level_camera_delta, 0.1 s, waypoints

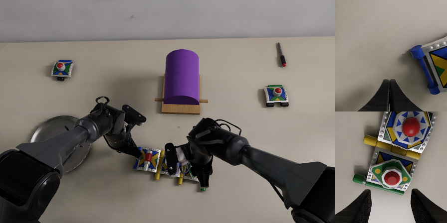R 66 782 206, 1 100 0, -8 0 100, 46. L -160 829 269, -1 100 -2, 78 0 -63, 0. Camera 872, -2 90 43, 100 3 0

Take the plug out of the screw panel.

R498494503500501500501 L500494506501500499500
